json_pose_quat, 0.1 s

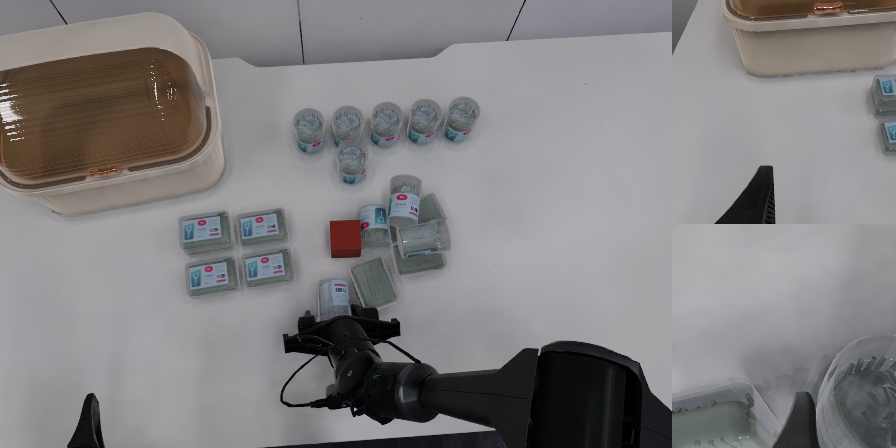R 231 21 31, 53 16 -83, -7 99 14, 66. L 111 325 286, 85 9 -53, 8 -100 -3, 99. Camera 85 28 845, 34 -3 -94, -9 -100 0
{"right": {"position": [0.231, 0.021, 0.031], "rotation": [0.279, -0.016, 0.957, 0.077], "gripper": 0.066}, "left": {"position": [0.111, 0.325, 0.286], "rotation": [0.034, -0.873, -0.027, -0.486], "gripper": 0.099}}

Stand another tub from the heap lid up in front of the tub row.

{"right": {"position": [0.239, 0.022, 0.029], "rotation": [0.283, -0.009, 0.955, 0.082]}}
